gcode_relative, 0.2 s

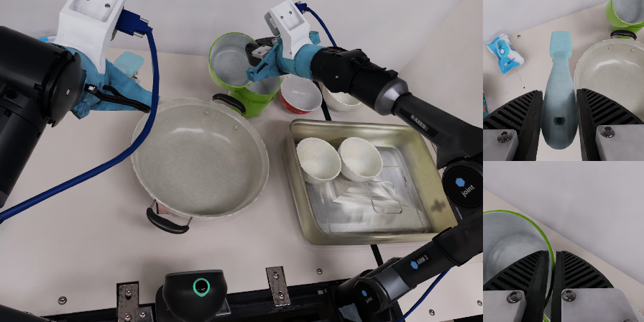R 476 -123 199, 77 27 -58, 48 -84 24, 6. L 273 175 301, 64 -26 -72, -38 -93 0, 30. Camera -107 193 734, 48 -35 -80, -18 -94 30

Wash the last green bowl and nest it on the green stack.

T1 G91 G1 X6.5 Y-16.6 Z-2.9 A2.3 B4.6 C-5.3 S0.0
T2 G91 G1 X0.0 Y0.0 Z0.0 A0.0 B0.0 C0.0 S0.0
